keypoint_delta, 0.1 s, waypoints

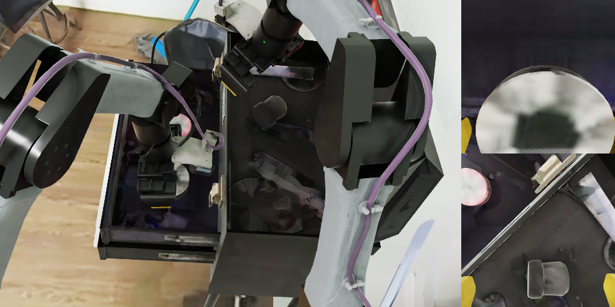R 123 585 591, -11 96 25, 66 -12 74, 89. L -16 755 459, 18 98 0, 0 0 -100, 93. Camera 700, 11 82 57, 99 -14 0

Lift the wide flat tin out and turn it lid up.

R500499501497501494503500501 L501500499498501502498499502
